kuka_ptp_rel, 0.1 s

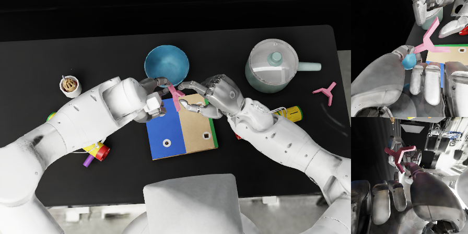R joints 60 -49 14 92 -92 -45 26, 468 -28 245, 30 92 -26, -69 2 -72, 29, tips -54 -73 198, -52 -111 197, -30 -76 98, -10 -80 92, 9 -86 81. L joints 117 -30 -35 91 76 -38 -24, 512 7 206, 42 -86 -30, -38 13 -92, 9, tips -40 87 187, -42 104 189, -25 80 97, -5 82 91, 13 87 82. Camera 124 27 1283, 26 -3 -96, -11 -99 0

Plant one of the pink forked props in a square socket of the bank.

R: PTP_REL {A1 0.09, A2 0.24, A3 -0.04, A4 -0.12, A5 -0.17, A6 0.00, A7 -0.21}
R: GRIP(30.4)
L: GRIP(1.2)
